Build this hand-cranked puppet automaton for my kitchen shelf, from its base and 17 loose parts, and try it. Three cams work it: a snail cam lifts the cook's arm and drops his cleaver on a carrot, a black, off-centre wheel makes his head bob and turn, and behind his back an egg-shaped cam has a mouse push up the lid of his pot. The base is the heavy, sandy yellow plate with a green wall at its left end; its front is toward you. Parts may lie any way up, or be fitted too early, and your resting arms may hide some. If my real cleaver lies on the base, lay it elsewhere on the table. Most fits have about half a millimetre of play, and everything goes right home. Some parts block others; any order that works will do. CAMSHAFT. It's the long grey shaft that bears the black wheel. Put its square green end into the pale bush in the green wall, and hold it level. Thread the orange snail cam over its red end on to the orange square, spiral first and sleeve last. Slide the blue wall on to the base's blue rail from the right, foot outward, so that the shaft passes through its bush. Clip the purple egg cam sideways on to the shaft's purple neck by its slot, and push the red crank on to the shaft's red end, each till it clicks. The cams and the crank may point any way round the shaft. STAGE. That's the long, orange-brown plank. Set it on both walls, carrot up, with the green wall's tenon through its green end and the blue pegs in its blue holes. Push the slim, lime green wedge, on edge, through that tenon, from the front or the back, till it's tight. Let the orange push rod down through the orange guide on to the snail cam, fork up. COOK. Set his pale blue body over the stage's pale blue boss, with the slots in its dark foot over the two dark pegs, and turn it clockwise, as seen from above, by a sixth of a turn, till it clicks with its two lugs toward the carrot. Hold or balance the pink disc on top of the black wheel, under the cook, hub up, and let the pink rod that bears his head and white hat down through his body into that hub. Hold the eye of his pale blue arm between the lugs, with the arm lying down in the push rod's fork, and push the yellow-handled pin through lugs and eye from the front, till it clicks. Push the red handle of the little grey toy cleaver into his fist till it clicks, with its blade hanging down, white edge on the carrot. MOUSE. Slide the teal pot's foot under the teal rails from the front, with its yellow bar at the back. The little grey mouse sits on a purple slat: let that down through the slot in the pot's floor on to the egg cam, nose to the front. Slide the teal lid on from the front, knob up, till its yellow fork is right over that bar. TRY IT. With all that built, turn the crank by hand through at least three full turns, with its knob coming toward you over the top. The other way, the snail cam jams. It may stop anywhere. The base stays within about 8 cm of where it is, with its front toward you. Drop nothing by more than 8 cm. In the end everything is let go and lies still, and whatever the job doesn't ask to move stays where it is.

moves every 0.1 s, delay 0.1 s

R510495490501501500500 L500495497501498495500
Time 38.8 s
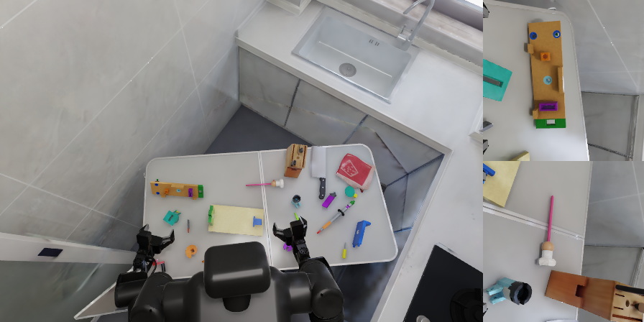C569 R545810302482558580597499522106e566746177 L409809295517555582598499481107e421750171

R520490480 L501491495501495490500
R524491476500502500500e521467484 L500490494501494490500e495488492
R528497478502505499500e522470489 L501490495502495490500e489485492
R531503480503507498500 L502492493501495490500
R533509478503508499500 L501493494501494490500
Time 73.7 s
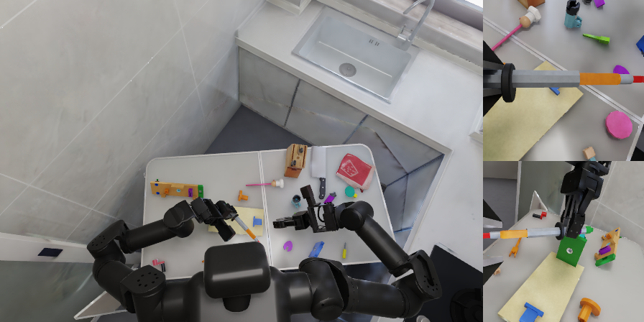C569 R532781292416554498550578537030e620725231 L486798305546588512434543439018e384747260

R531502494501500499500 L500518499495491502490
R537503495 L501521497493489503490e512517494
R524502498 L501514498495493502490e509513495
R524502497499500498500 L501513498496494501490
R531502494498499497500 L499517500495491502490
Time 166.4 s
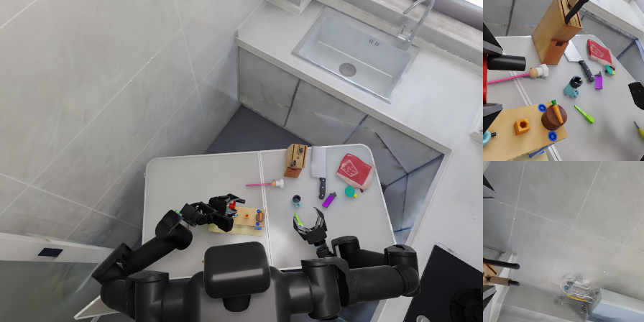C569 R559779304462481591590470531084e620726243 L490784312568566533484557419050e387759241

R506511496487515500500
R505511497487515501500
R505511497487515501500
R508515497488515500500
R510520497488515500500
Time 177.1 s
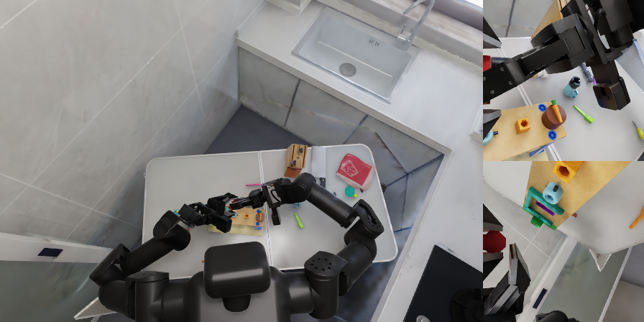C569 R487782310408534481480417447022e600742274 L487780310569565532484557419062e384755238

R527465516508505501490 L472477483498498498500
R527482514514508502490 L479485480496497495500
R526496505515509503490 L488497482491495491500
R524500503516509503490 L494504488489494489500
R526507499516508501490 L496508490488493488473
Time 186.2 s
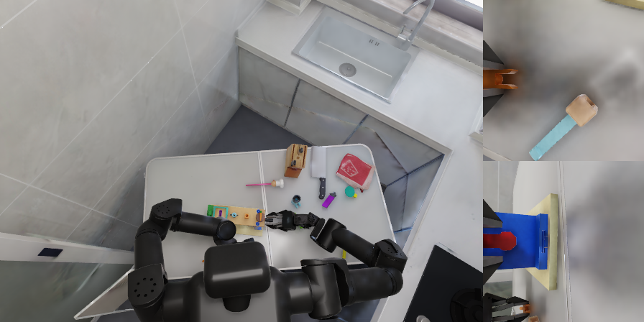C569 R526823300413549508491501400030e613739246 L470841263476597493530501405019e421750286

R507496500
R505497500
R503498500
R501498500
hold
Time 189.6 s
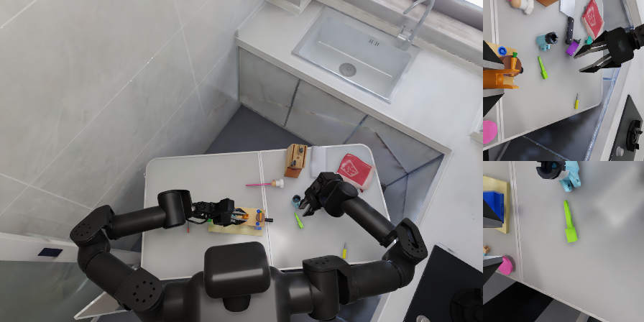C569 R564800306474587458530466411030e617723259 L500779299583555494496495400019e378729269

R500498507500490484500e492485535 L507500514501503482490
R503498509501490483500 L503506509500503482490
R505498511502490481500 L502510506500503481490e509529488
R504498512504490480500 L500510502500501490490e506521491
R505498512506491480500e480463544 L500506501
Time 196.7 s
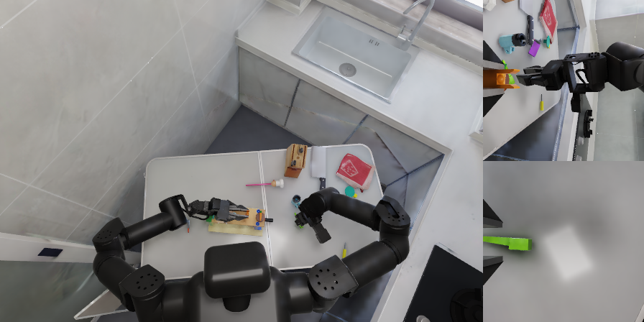C569 R566829300501600498412500452030e613718273 L502793303596526491491500400019e385746263

L499508500
L499508500e502506496
L499508500e502506496
L499509500
L499508500
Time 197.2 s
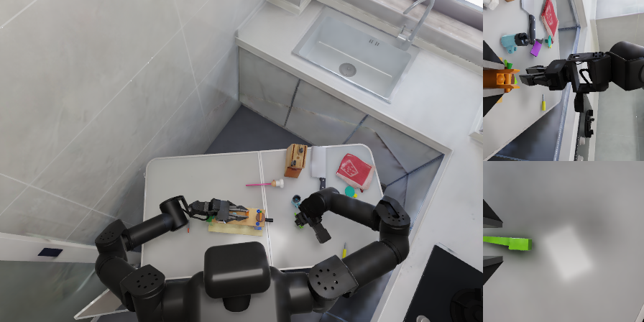C569 R566829300501600498412500452030e613718273 L502796303596526491491500400019e386748262

L499508500
L499507500
L499507500
L499505500
L499504500
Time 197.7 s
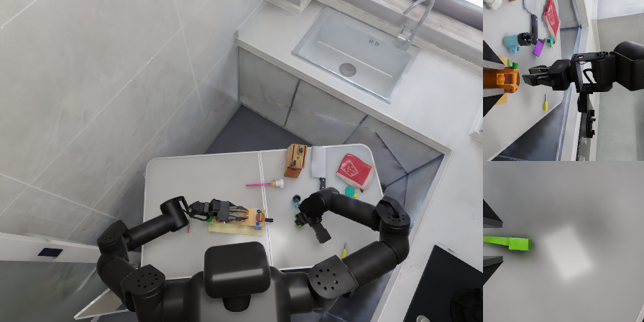C569 R566829300501600498412500452030e613718273 L502798303596526491491500400019e387749262

L499503500
L499503500
L499503500
L499503500
L499503500
L499503500
R499512499500502500500 L499503500500500500514
R499524497500505499500 L499503500500500500509
R500526495499505499500 L498502499499500500506
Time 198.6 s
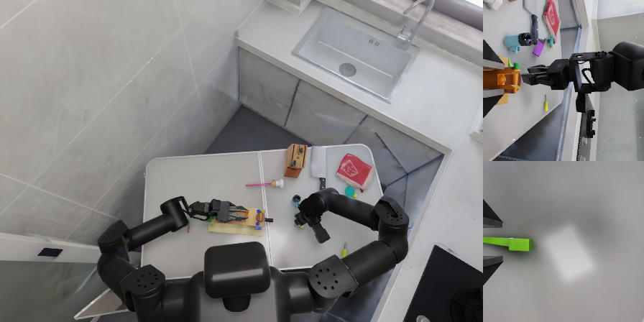C569 R566834301501600499411500455030e612720274 L501799303596526492491500400026e387749262

R500522495499504499500 L499499498
R500516497 L494497499
R500511498 L489496501
R500505499500500500477 L486496502
R500502500500500500477 L488495502
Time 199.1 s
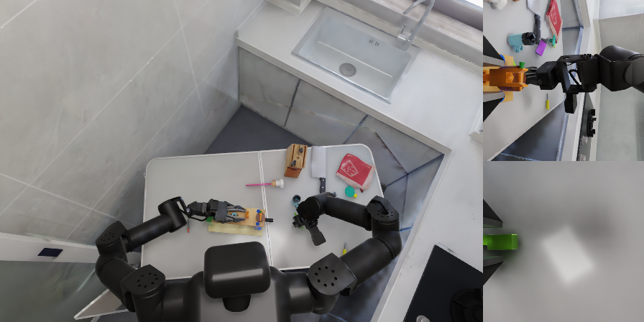C569 R566841300502600498409501458022e609724275 L498799303596526491491499400027e385748261

R500500499499500500485 L490495502
R500500499499500500492 L492495502
R500500500500500500492 L492496502
R500500500500500500492 L493496502
L493496502
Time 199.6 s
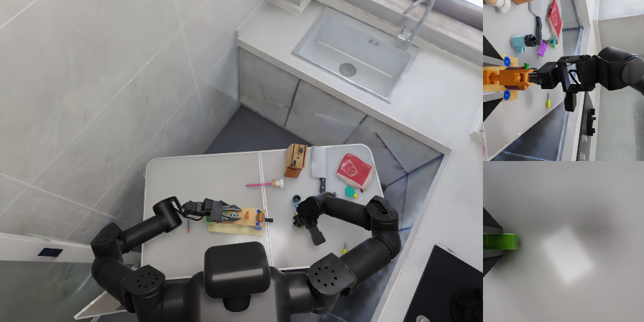C569 R566841300502600498409501458015e609724275 L494798303596526491491499400027e383746260

L493496502
L495497502
L498497501
L499497501
L499498501
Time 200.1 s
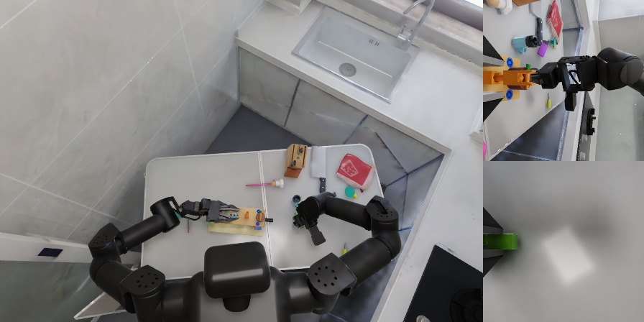C569 R566841300502600498409501458015e609724275 L492797303596526491491499400027e382745259

L499498502
L499498501
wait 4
L496494499505503495500
L491489498509507490500
L490490497510508489500
L492490496510508488500
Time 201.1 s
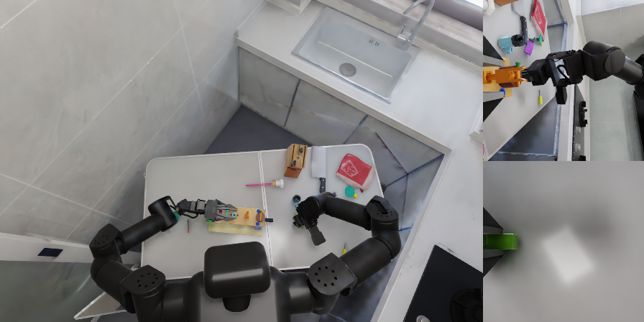C569 R566841300502600498409501458015e609724275 L489792303598516485483511402027e383747258

L494487494511504488506
L494486493511500488506
R495487500497504505490 L494483491512497487500
R489474500493508511490 L495482490512494487500
R484467506493510512490 L496483489510491490500
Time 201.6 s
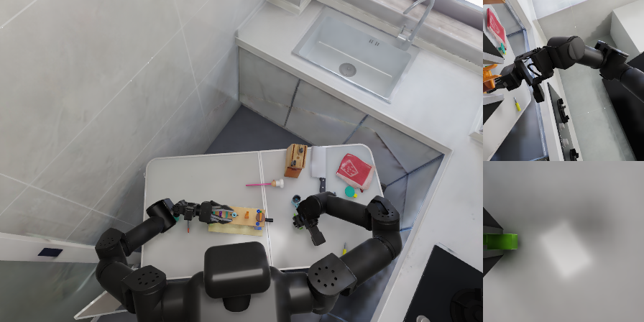C569 R564837298494600492407492463015e610722275 L486783299599496487489537408032e385751256

R480468508494509512490 L495484490509490493500
R485478507496506509490 L496488492506493496500
R484480506496506507490 L498490494504493497500e492499482
R478476505495507508490 L498489494505490497500e490498479
R475473507495507509490 L498488493505489497500
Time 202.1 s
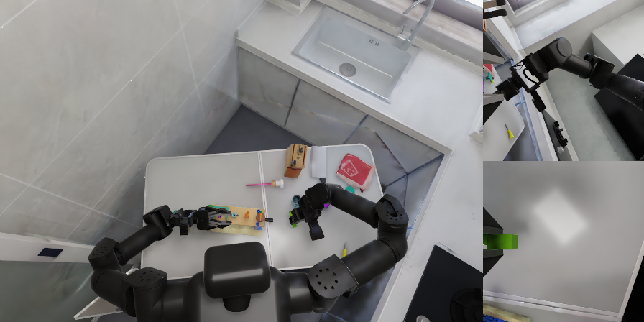C569 R553824299476596483406473478015e612719274 L484776296599489502507549413032e381750248

R475473507495506508490 L498489493504489498500
R474474507496506508490 L498489493504489499500
R472474507496506508490 L498489493504490499500
R482483505498504505490 L499493495503494499500
R481483506498503505490 L499495496502493501500
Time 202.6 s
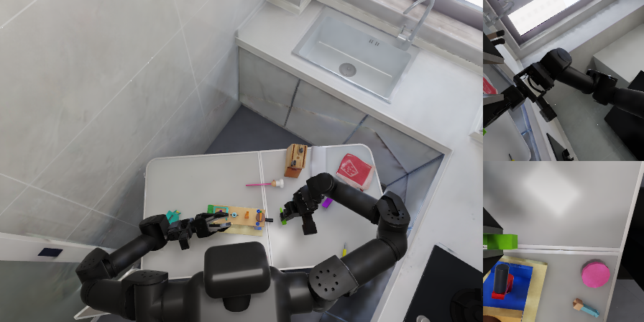C569 R541813302462590479409460490015e611717276 L483771293597486518523555420032e375745239

R476478505496505507490 L499495497501490503500
R471474506496505508490e498504502 L499492494501489504500
R482483505498503504490e499504500 L500494495501493503500
R480483503497503505490 L500494496501493502500
R475479503496505507490 L500495498501490503500
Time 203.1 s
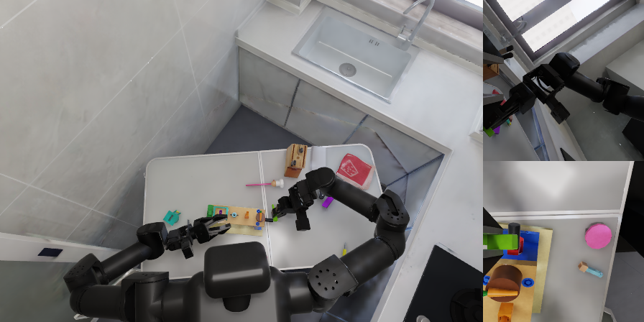C569 R530804303452584476413450501015e610718277 L483768293594490534533558426032e371739234

R471475505496506508490 L500494495501490504500
R481483504498503505490 L500495495501494503500
R480483504498503505490 L500496497501493503500
R475478504496505506490 L500496499501490504500
R470474505496505508490 L501494496501490504500
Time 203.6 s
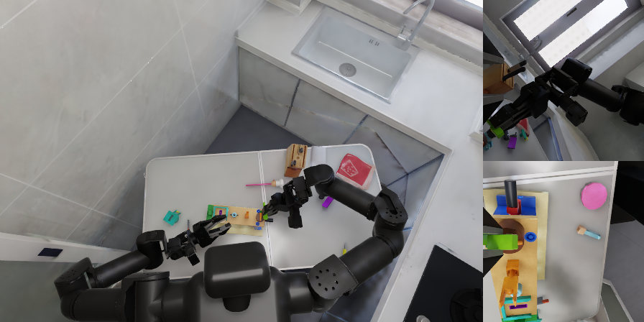C569 R518794304441577475420442512015e609718279 L482766292587496549540563433032e368733230

R481482504498503505490 L501496496500494502500
R480482503497504506490 L501497497499494504500
R475478504495506508490 L500499499499491507500
R470474504495506509490 L502495497499491507500
R481483503497503506490 L502497497499495504500
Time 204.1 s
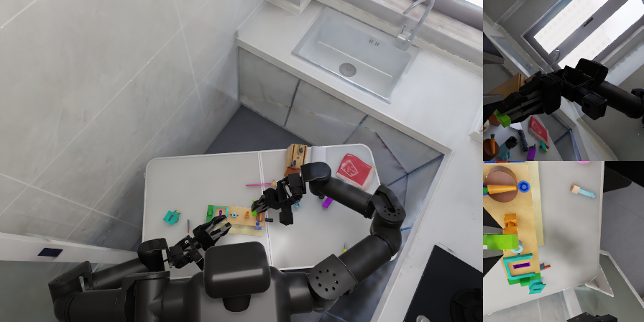C569 R506784306430567476429434524015e608718280 L482765292579504561543567439032e366729228

R481483502497504507490e498508499 L502497498498495505500
R478481503495506508490e499509498 L500500501498492508500
R478482502495506508490 L503496498499493506500
R485487501497504506490 L502498498499495504500
R488489501497504506490 L502499499498495504500
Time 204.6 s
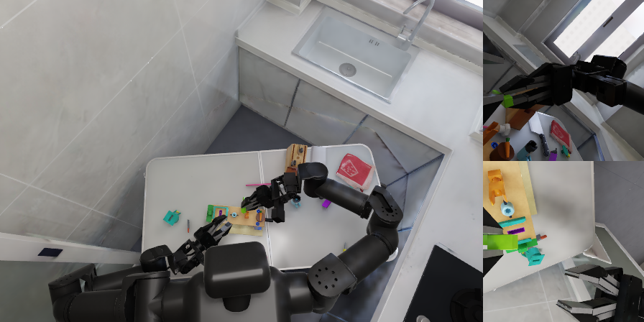C569 R497777308421557478439429534015e607721281 L482764292571513569543570443032e366730227

R488489501496504507490 L502500500498494505500
R489490501496504506490 L503498499499495505500e508517491
R492492501497503505490 L503499499499496504500e508516491
R493492501498503504490 L501499500499496502500
R494493501498502504490 L501499500499497502500
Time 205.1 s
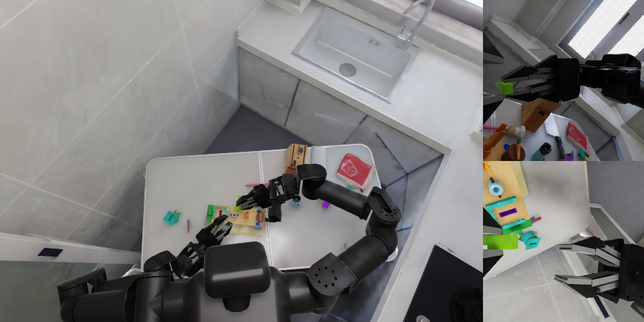C569 R493773308415549480448426543015e607722280 L483764293563520575541573445032e370738224

R494493500497504506490 L502501501498495505500
R494493501495506508490 L503501502498492507500
R495494501494507509490 L505499501498492506500
R497496501496505506490 L505499499498495503500
L504499498e510512494
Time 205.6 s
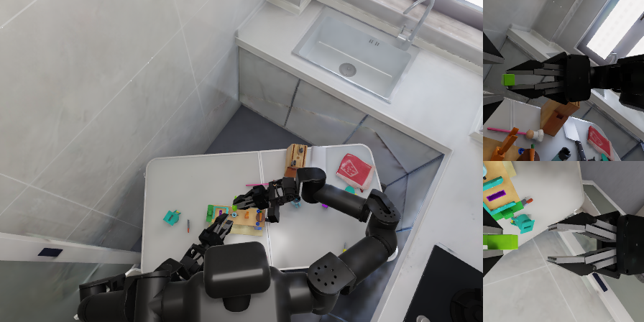C569 R490771308408537484460424552015e607724279 L484764294552528580539576448032e377749222

R501498501 Le503503493
R501498501
R500498501
R500498500
hold
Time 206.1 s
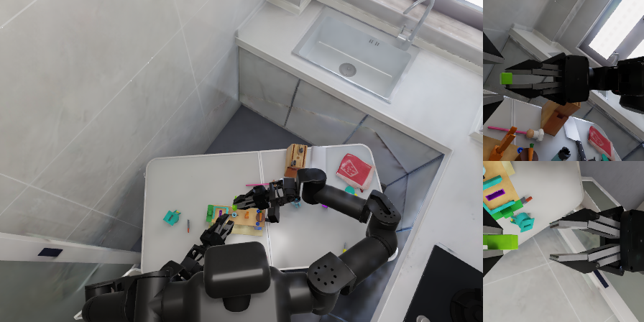C569 R490770309408537485461424552015e607724278 L484764294552528580539576448032e380753221

hold
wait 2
L504504509499499501500
L507506516498498502500
L508505518499498503500
L505502510
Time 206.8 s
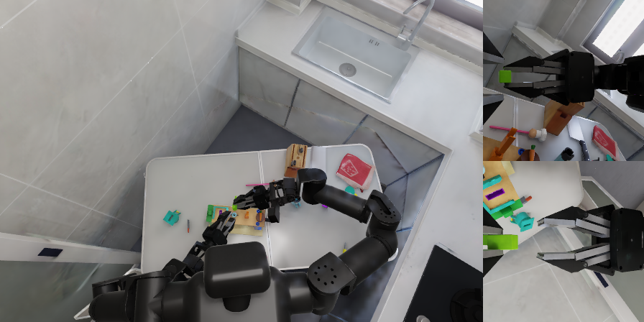C569 R490770309408537485461424552015e607724278 L486766299550532581538576447032e384757223

L504502507e511510498
L504503508500499501500e512510497
L504504509
L503502507
L503502506499499500500
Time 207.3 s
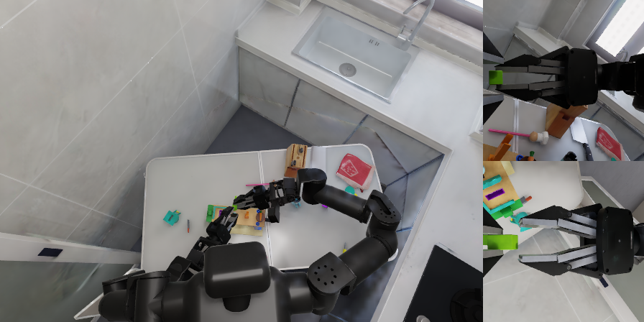C569 R490770309408537485461424552015e607724278 L488767302549532581538576447032e390762225

L503502506
L503502506
L502502506
L501500504501500501475e504503496
L501499502501500500475e503502495
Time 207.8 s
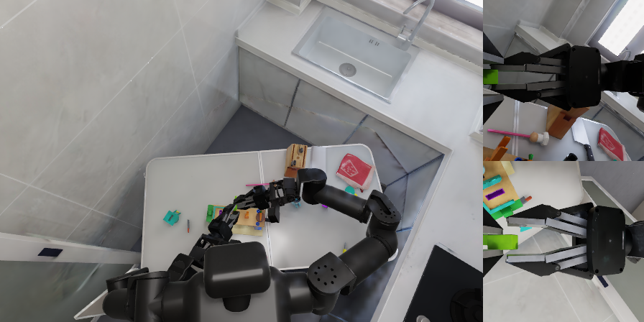C569 R490770309408537485461424552016e607724278 L489768305548532582538576448025e392764226

L500502500499500500483
L500501500499500500492
L500501500500500500492
L499501500500500500492
hold
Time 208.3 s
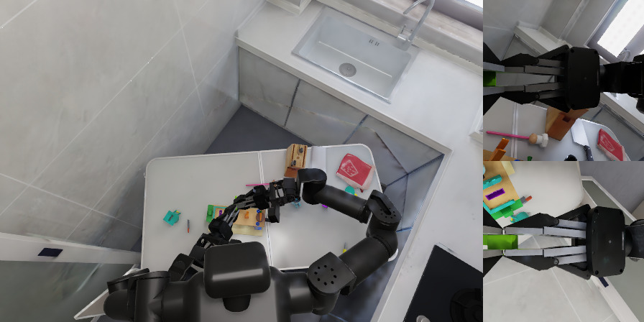C569 R490770309408537485461424552016e607724278 L489768305548532582538576447016e393764225

hold
hold
hold
R500500500500499500514
R500500500500499500514
R500500500500500500511
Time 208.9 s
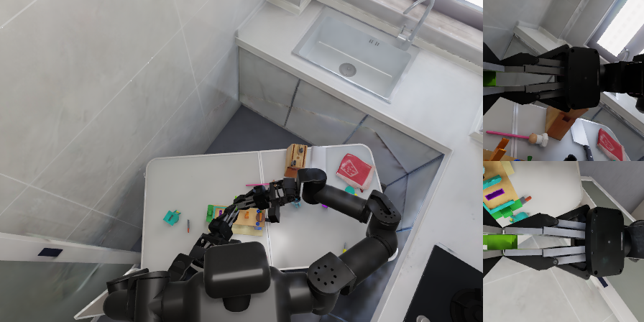C569 R490770308408536484461424552025e607724278 L489768305548533581538576447016e392764225

hold
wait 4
R501500501
R506498502
R511496502
R522491504 L495496496505501503490
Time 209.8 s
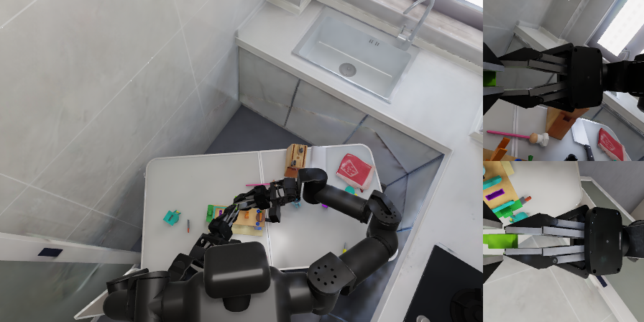C569 R492769309408536485461424552027e608723277 L489768305548533581538576447016e391763224

R530487505 L491493492510503506490
R528489507 L492494490509504506490
R514495504 L488508487508504506490e476477485
R503499501 L482519483509504506490e471469481
L477530481508503507490
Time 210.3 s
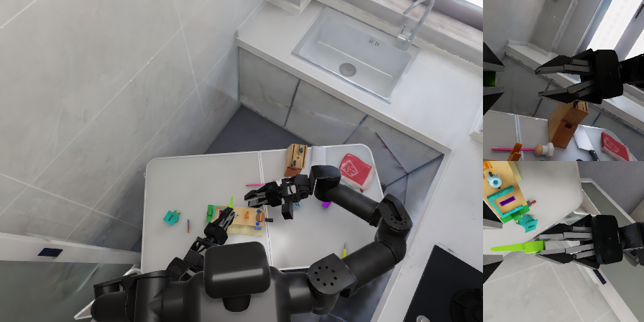C569 R501766311408536485461424552027e612720274 L483769300550523584528587460016e382755222

L486519488504502505490
L487520489503502504490
L484522487506502504490
L479532483506502506490
L487522487504502504490
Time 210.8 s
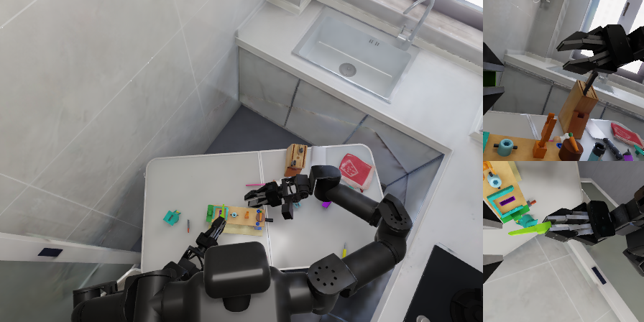C569 R501766311408536485461424552027e612720274 L475779293551517585520593470016e374743218

L487523487504502504490
L484524486506503503490
L481532484506503505490
L486523489504502504490
L488523489504502504490
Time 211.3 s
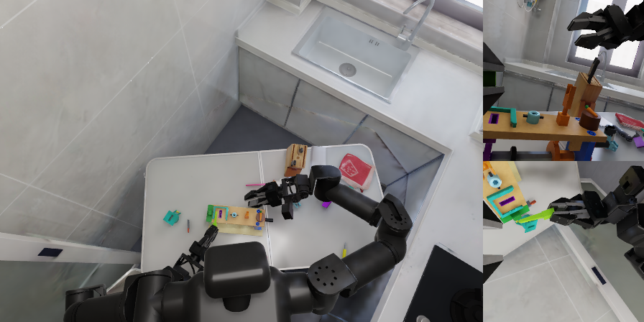C569 R501766310408536485461424552027e612720274 L467791287553513584512597478016e371739217

L487523489506502504490
L486525488506502505490
L490519490505502504490
L492515492503502503490
L494512496504502503490
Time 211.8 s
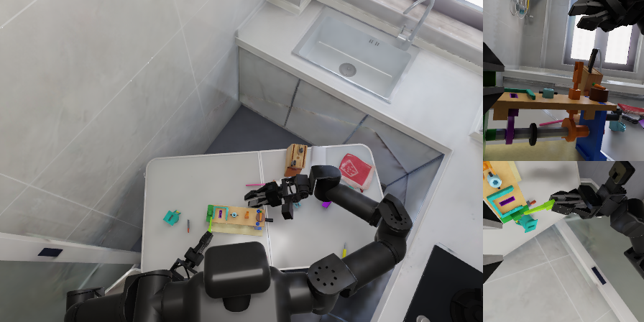C569 R501766310408536485461424552027e612720274 L461800283554508583505599487016e372740217

L496511498505502503490
L497509499505502503490
L498507500504502503490
L498506500504502502490e503504495
L498506500504501502490e504505495
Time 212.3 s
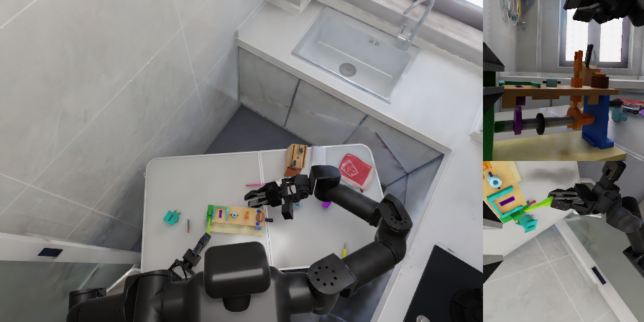C569 R501766310408536485461424552027e612720274 L460804282557504582500600495016e373741216

L497507500504501502490
L498505500503501502490
L499503500
hold
hold
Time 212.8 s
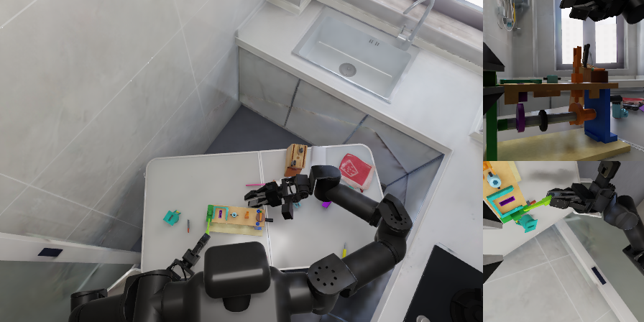C569 R501766310408536485461424552027e612720274 L459806283558502582497600499016e374743216

hold
L501501500500500499508
L502501501
L502501504
L502501508
L501501506
L500501505
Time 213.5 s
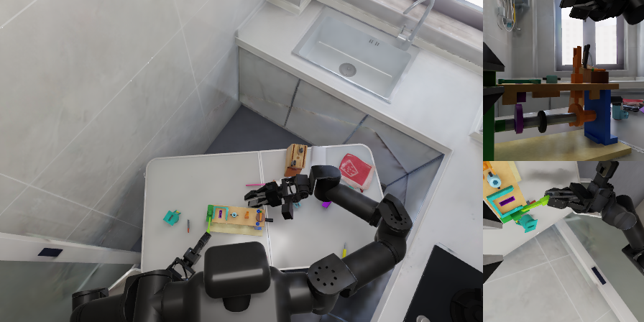C569 R501766310408536485461424552027e612720274 L459806284558502582498600499016e374744216

L500500505
L500500506
L500500506
L500501508
L500501511
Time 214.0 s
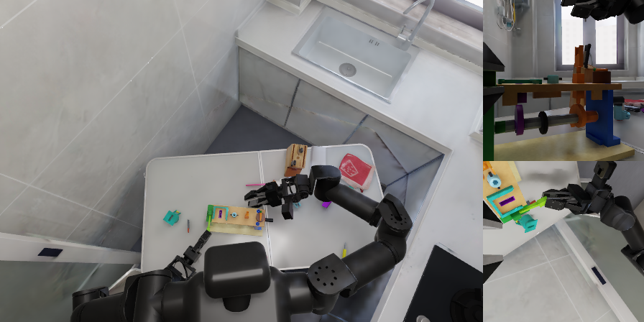C569 R501766310408536485461424552027e612720274 L460806287558502581498600499016e374744217

L500501508
L500501507
L500501509
L500501507
L500501506
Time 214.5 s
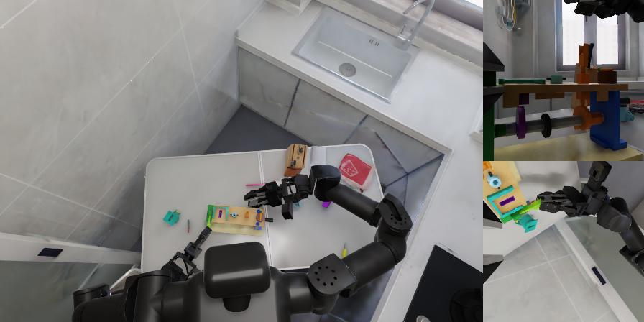C569 R501766310408536485461424552027e612720274 L460806290558502582498600499016e375745218

L500501505
L500501506
L500501506
L500501506
L500501507
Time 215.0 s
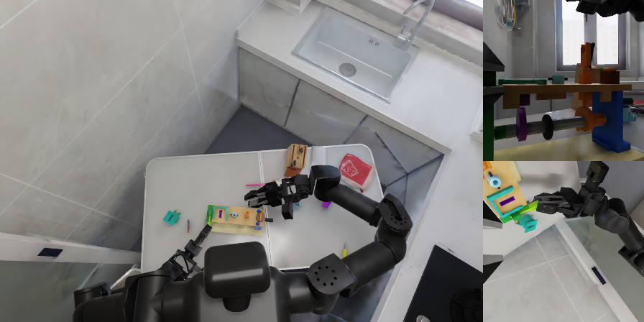C569 R501766310408536485461424552027e612720274 L460806292558502581498600500016e375746219

L499501508
L499501507
L499501505
L499501503
L499501503
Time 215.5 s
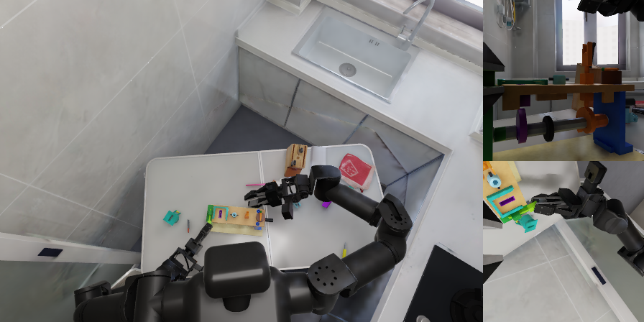C569 R501766310408536485461424552027e612720274 L461806294558502581498600499016e375746219

L499501503
L498501503
L498501503
L499501503
L499501503
L499501502500499500514
L499501502500499500509
L499500500500500500506
hold
L497499495
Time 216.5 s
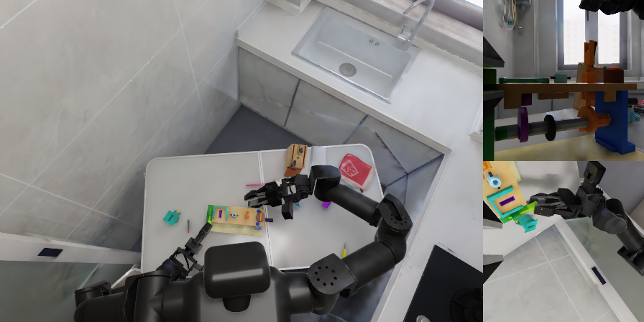C569 R501766310408536485461424552027e612720274 L460807294558502582498600499025e375745219

L494499490
L487500481
L482500474
L483500478494497506500
L486499487489495512500
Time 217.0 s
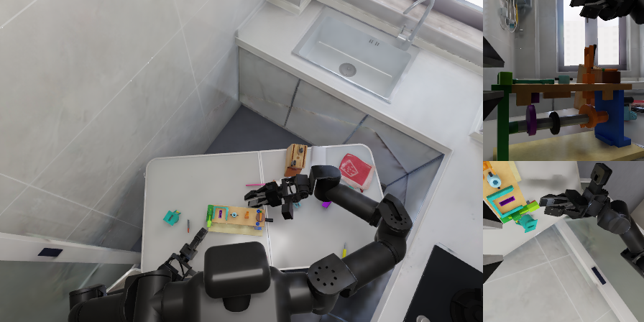C569 R501766310408536485461424552027e612720274 L453807287556507583494600496025e372740218

L487498495488494513500
L485501499488494513500
L484503503489494513540
L482505505489494513540
L479507508488493513534
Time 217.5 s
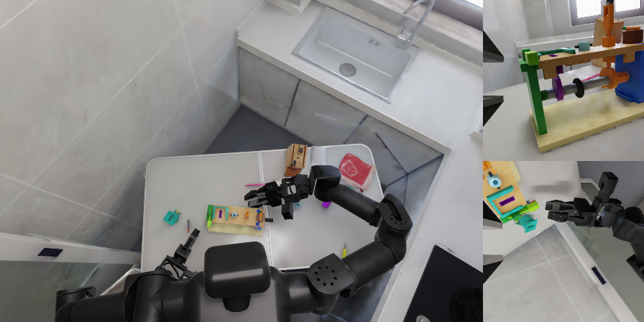C569 R501766310408536485461424552027e612720274 L444810287540538583471592472054e367731218

L478508511488493514516
L477507514489494514506
L476508516490494513500
L475509517490494513500
L476509517490494514500
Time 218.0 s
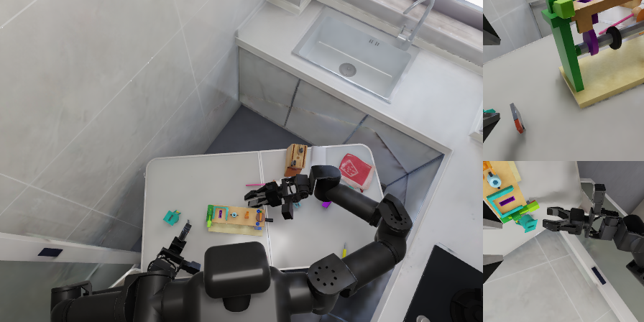C569 R501766310408536485461424552027e612720274 L431816292517565574454572448069e366729221

L477508518490494514500
L478509518490493514500
L488504512495496508500
L492504511495497507500
L488508509492496509500
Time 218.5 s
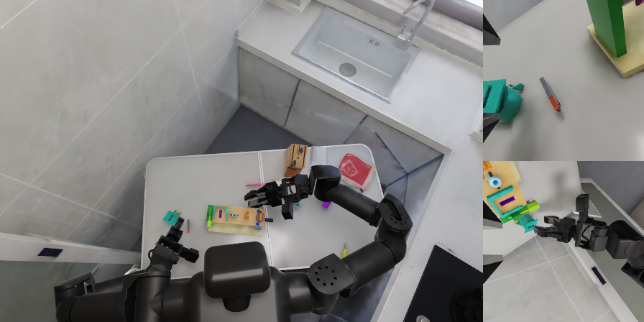C569 R501766310408536485461424552027e612720274 L421821297495578562447551432069e368734224

L490505511494497508500
L492504509495497508500
L493505507494496508500e508516501
L495505507495497506500e508515501
L496504506496498505500
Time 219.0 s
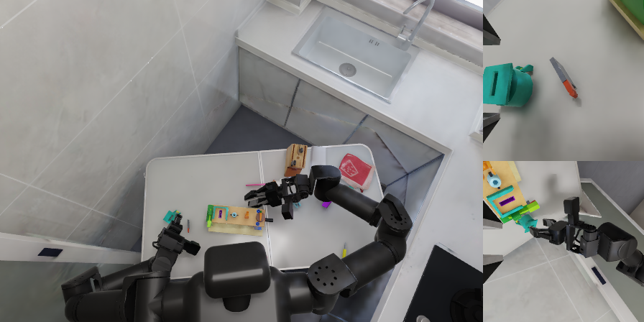C569 R501766310408536485461424552027e612720274 L416824301480583551446534423069e371740227

L496504504495498506500
L497503505495497506500
L498504505495497506500
L498505505495497507500
L499503503497498504500
